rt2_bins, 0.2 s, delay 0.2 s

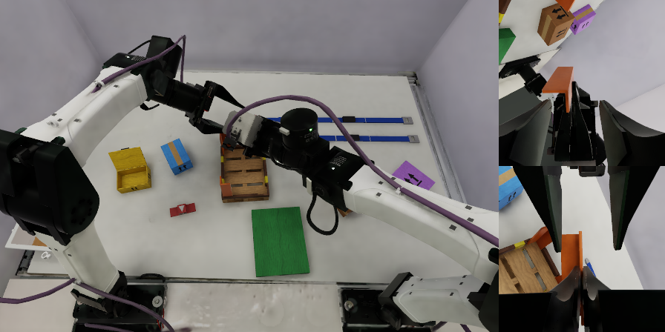R 357 9 211, 64 69 -33, 71 -37 60, 3. L 378 46 223, 4 -83 -56, 71 -37 60, 51. Camera 9 3 706, 45 1 -89, 2 -100 -1

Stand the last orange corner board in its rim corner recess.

0 128 128 128 128 128 128 255 128 128 128 129 127 128 116
